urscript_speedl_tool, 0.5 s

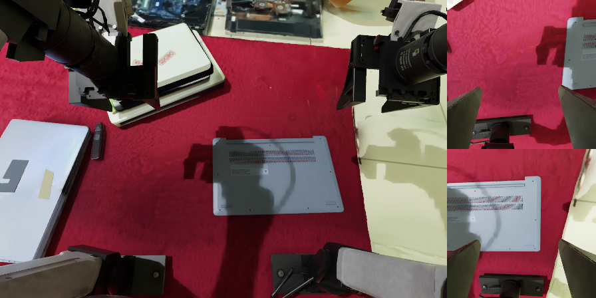R 267 336 250, -6 91 41, 100 7 -1, 87. L -160 327 241, 8 92 39, 100 -8 -1, 87. Camera 555, 1 91 42, 100 -1 0

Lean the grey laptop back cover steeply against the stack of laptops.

speedl(in_tool([-0.032, 0.015, 0.097, 0.09, -0.10, 0.05]), a=5) # right
rq_move(0) # right
speedl(in_tool([-0.039, 0.099, 0.103, -0.07, -0.08, -0.07]), a=5) # left
rq_move(0) # left
